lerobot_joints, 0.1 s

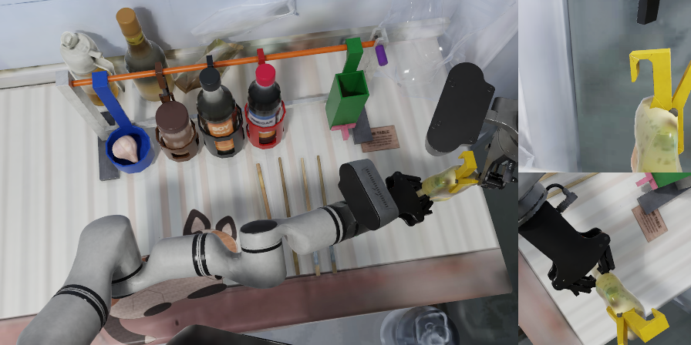R joints 96 52 -140 -59 99 106 -46, 415 -264 286, 17 -16 -97, 97 -15 20, 37. L joints -55 -123 126 84 170 35 150, 407 -228 147, 53 -76 -36, -83 -56 -3, 10. Camera 137 6 892, 31 7 -95, 21 -98 0
{"right_j1.pos": 96.2, "right_j2.pos": 51.6, "right_j3.pos": -139.9, "right_j4.pos": -59.4, "right_j5.pos": 99.2, "right_j6.pos": 105.6, "right_j7.pos": -46.0, "right_grip.pos": 60, "left_j1.pos": -54.9, "left_j2.pos": -122.8, "left_j3.pos": 125.6, "left_j4.pos": 83.6, "left_j5.pos": 169.5, "left_j6.pos": 35.4, "left_j7.pos": 149.7, "left_grip.pos": 17}

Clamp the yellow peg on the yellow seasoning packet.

{"right_j1.pos": 94.3, "right_j2.pos": 49.3, "right_j3.pos": -137.8, "right_j4.pos": -53.3, "right_j5.pos": 102.2, "right_j6.pos": 103.2, "right_j7.pos": -34.4, "right_grip.pos": 58, "left_j1.pos": -54.9, "left_j2.pos": -122.8, "left_j3.pos": 125.6, "left_j4.pos": 83.6, "left_j5.pos": 169.5, "left_j6.pos": 35.4, "left_j7.pos": 149.7, "left_grip.pos": 0}
